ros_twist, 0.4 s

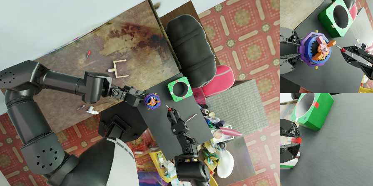R 405 -105 80, 31 52 -80, -95 10 -31, 13. L 350 81 87, 23 -67 -71, -95 -32 -1, 20. Camera 416 173 819, -8 -7 -99, 66 -75 0

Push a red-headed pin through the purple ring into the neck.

right_twist: {linear: {x: -0.004, y: 0.030, z: 0.014}, angular: {x: -0.08, y: -0.14, z: 0.67}}
right_gripper: {position: 0.000}
left_twist: {linear: {x: 0.000, y: 0.000, z: 0.000}, angular: {x: 0.00, y: 0.00, z: 0.00}}
left_gripper: {position: 0.000}
